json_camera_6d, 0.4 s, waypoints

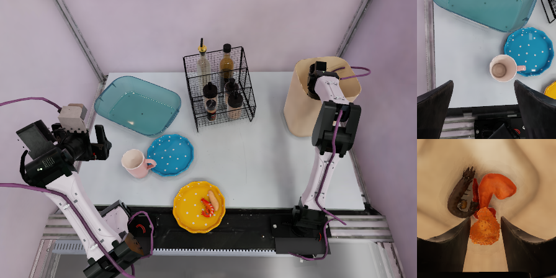R 427 -95 1073, 32 31 89, 73 51 -44, 42. L -347 13 772, 10 -40 91, 100 5 -8, 86. Camera 943, -4 -52 -86
{"right": {"position": [0.427, -0.095, 1.073], "rotation": [0.597, -0.800, 0.065, 0.735, 0.512, -0.445], "gripper": 0.042}, "left": {"position": [-0.347, 0.013, 0.772], "rotation": [0.013, -0.915, -0.403, 0.995, 0.051, -0.083], "gripper": 0.086}}

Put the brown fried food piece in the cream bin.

{"right": {"position": [0.424, -0.097, 1.072], "rotation": [0.585, -0.808, 0.066, 0.744, 0.503, -0.441], "gripper": 0.000}, "left": {"position": [-0.347, 0.013, 0.772], "rotation": [0.014, -0.915, -0.402, 0.995, 0.052, -0.084], "gripper": 0.086}}
